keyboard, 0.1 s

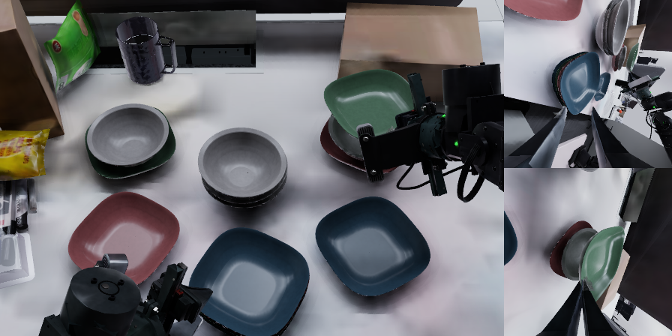R 208 597 511, -25 70 67, -25 -71 65, 2. L -73 603 242, 53 62 57, 38 -78 49, 39. Camera 708, -1 80 60, 100 2 0

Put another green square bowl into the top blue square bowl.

R> a7 r3 s12 q2 x2 L> a8 w14 k1 q1 j1
